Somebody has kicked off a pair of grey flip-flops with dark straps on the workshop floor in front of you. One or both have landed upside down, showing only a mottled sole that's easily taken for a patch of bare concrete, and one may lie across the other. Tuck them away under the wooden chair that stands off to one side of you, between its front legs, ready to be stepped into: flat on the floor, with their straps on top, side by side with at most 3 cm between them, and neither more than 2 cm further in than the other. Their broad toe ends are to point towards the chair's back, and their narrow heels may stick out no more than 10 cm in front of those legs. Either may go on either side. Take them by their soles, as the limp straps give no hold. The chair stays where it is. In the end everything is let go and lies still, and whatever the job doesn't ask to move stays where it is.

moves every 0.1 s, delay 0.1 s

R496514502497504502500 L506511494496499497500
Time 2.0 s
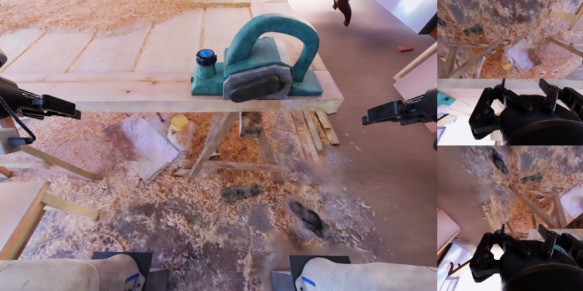C556 R599581322500590545400500501087e583534175 L406580325501588547400501501088e419535175

R492529504494507505500 L512522488492498495500
R488542506491511507500 L518532482489497492500
R486548508490512508500 L522536480488496491500
R486548510489513507500 L523536480487495490500
R487547510489513507500 L524535480487495490500
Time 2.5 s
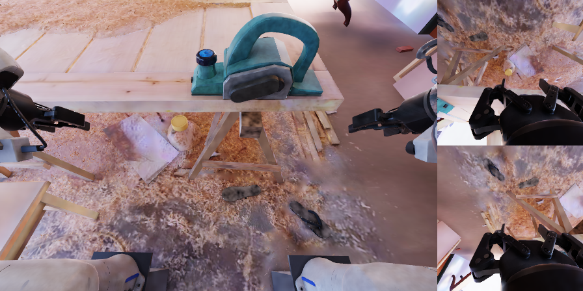C556 R596593322498593537401494510087e583530180 L409589320506592539400507498088e419535175

R487547510490514507500 L525535480487496490500
R487547510490514507500 L526535480487496490500
R490536508493511505500 L521526485490497492500
R490536507493510505500 L521526485490497491500
R488538506493511505500 L522528484489497490500
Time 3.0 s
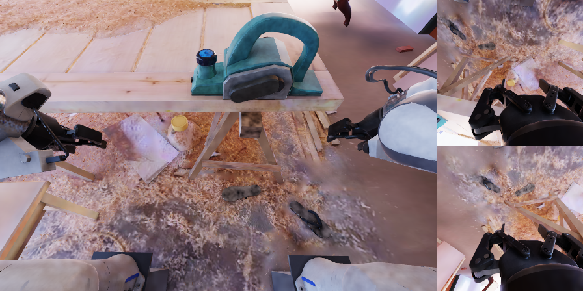C556 R592609324496597525404489525087e583520192 L415601314513595527402516492088e418534176

R486543505492512505500 L523532482488497489500
R488534505494510504500 L520525486490497491500
R487536504493510503500 L520526486490497490500
R486538504493510503500 L520528485489497490500
R483544503493511503500 L522533483488497488500
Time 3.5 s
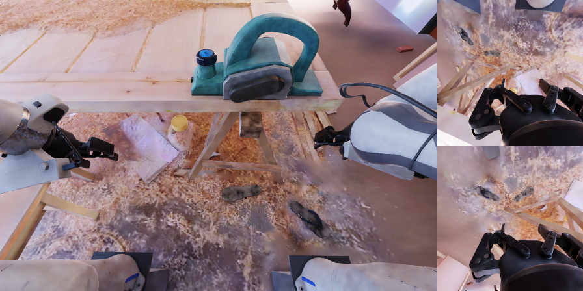C556 R588622324494598517408488537087e583514203 L421612308522596518404524487088e417532178

R486536503495509503500 L518526486490498490500
R485538502494509503500 L518527487490497490500
R484539502494510502500 L518528488491497489500
R482544501494511502500 L519533487490497488500
R485536501495508501500 L516527491492498490500
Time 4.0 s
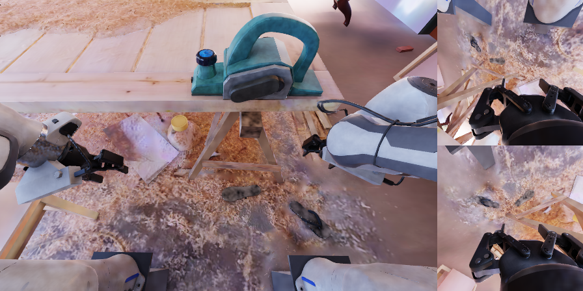C556 R584636324493599510413489547087e583509217 L426623302533594507408533480088e416528183

R484538500495508501500 L515529492493498490500e540469541
R484540499495509501500 L514531492493498489500e577467555
R482544499495510501500 L510538489492498489500e593466570
R485536499496508500500 L504535488492499492500e576474563
R485539498496508500500 L504537486491499490500e544475567
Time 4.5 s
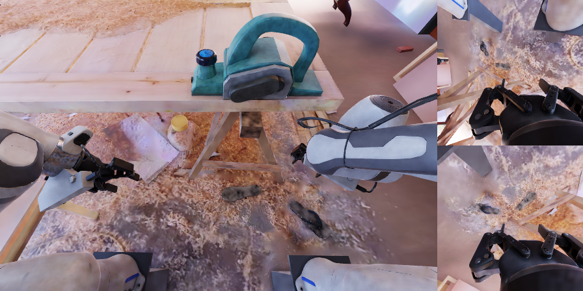C556 R580650322493600504417492556087e583507233 L432632299544590501413543474088e430520194

R484540498496509499500 L508535486492499488500
R482544498495510499500 L513536486492499485500
R484536499496508499500 L511528489493499488500e483478556
R484538500496508499500 L511530489493499487500
R484540501497508498500 L509532492494498487500
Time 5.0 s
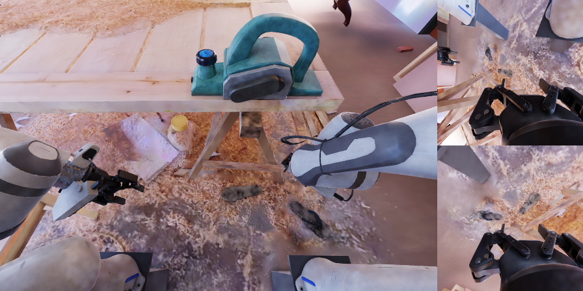C556 R575664319495600500423497564087e582509251 L434644293555583494420550468088e438512216

R482545500496509497500 L509536493494498486500
R485537501497507498500 L506530496495498488500
R484540501497507497500 L505531497495498488500
R486542502498508497500 L505532500495497486500
R485546501498509496500 L505535501495497485500
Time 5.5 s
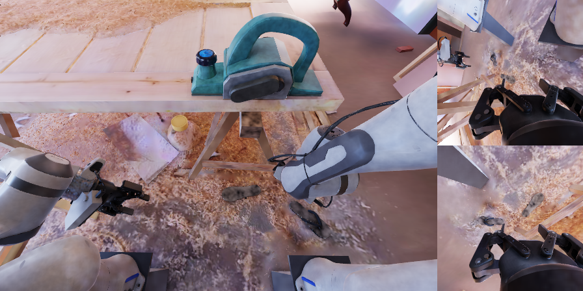C556 R570677317498600496428501570087e581514268 L437655288565575489427558463088e426508235

R488538501498507497500 L504529502496497488500
R488541501498507496500 L503532502496497487500
R489543502498507495500 L504534503496497486500
R487547502499508494500 L504538502496497485500
R489539503499506495500 L502533503497497488500
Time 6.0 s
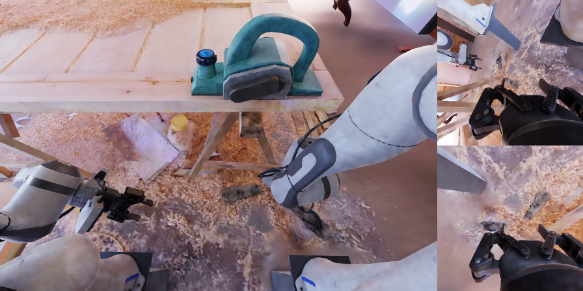C556 R565691315502600493435506575087e573523282 L439664286576564488438566458088e411511258

R489542504500507495500 L502535503497496487500
R489544505500508494500 L503537503497496486500
R489548506501510494500 L503539502497496485500
R491540506501508495500 L503533503498496488500
R490542507501508495500 L504534503498496486500
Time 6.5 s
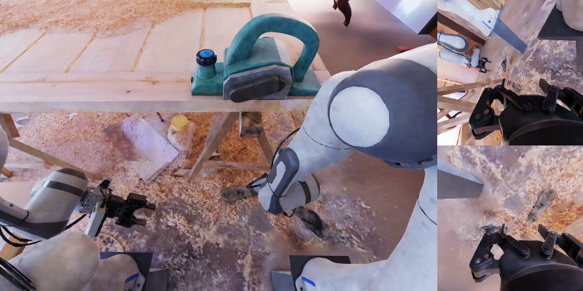C556 R561705314507599491441511580087e561535293 L439675285585552488449572453088e394523277

R491544509502508494500 L505534504498496485500
R489548511502509493500 L506536504498495484500
R491539510502508494500 L504529503498496486500
R490542512503508495500 L505531502498496486500
R491543515504509495500 L506532502498496485500
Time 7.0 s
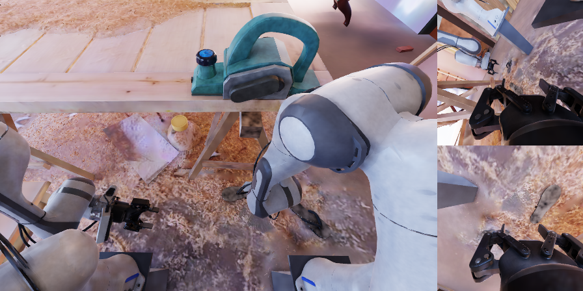C556 R556719315512599491449514585087e550549298 L441686284591540491462577448088e380541289

R491547518505510495500 L506535502498496483500
R493539516504508496500 L505528502499497486500
R492540519505508496500 L506531502498496486500
R492541523506509497500 L508533503498495485500
R492544527507510497500 L510535503498494484500
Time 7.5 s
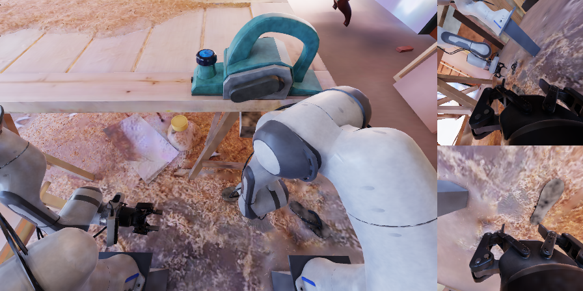C556 R553732318515599493458513590087e543562301 L443696284596526494475579444088e370559294

R494536523506508498500 L508529503499496487500
R500500500500500500500 L500500500500500500500
R500500500 L500500500500500500500
L498493502
L498495502
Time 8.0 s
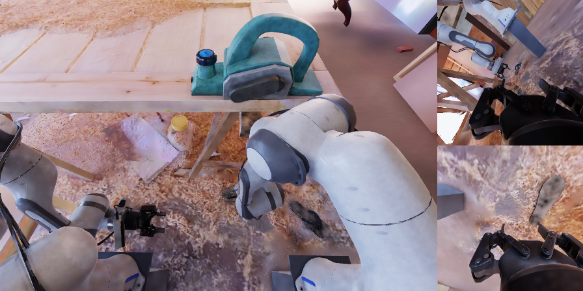C556 R552736319516599494461512591087e540567301 L446703285598518498484579441088e366573296

L499496501
L500496500
L500496500
L500496500
L500496500
L500497500
hold
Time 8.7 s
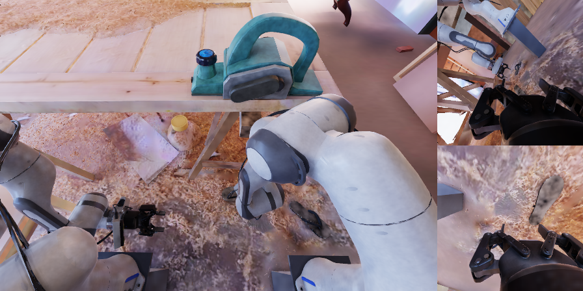C556 R552736319516599494461512591087e540567301 L445702285598518498484580442088e366571295

hold
hold
hold
hold
hold
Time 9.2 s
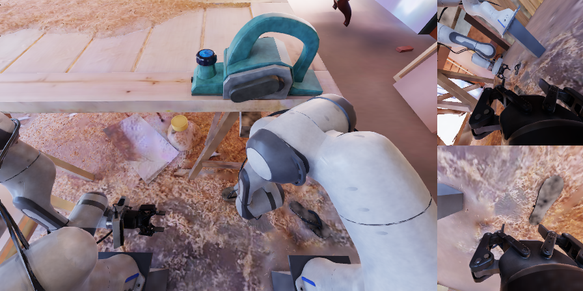C556 R552736319516599494461512591087e540568301 L445702285598519497483580442088e366571296

hold
R492510500502503498500 L504508501499499499500
R485519500503505496500 L508514502498498497500
R485532506506507494500 L513520502498498496500
R487543511508507492500 L516526503497497495500
R492546515509507491500 L517527504498497494500
R498550518510507492500 L519530506497497493500
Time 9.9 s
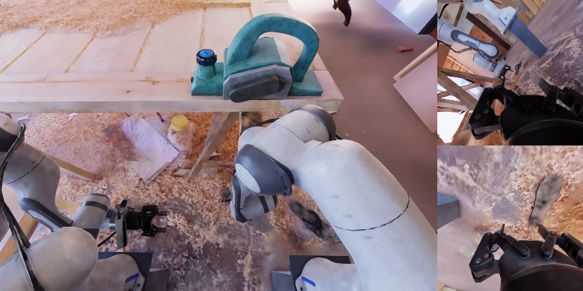C556 R547743320518598497469508595087e534575298 L448705285599517499486579440088e366575297

R501552520510506494500 L519531507497496492500
R503553522511506496500 L520532508497496492500
R504540520509504497500 L516524508498496493500
R504540521509503499500 L516523508497495491500
R502541522509503501500 L515523509497494490500
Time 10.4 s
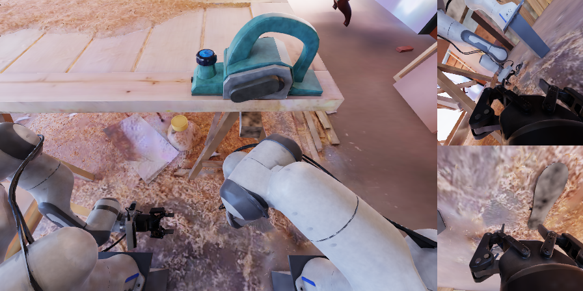C556 R547759324523597505477500597087e526594292 L453713285599512500491577437088e365588298

R500545524510503503500 L516525510496494489500
R500536520507502503500 L513521509497494491500
R501531526504502505500 L513520508497494490500
R501525530502502506500 L512518509497494490500
R498520534500502507500 L510516510498493490500
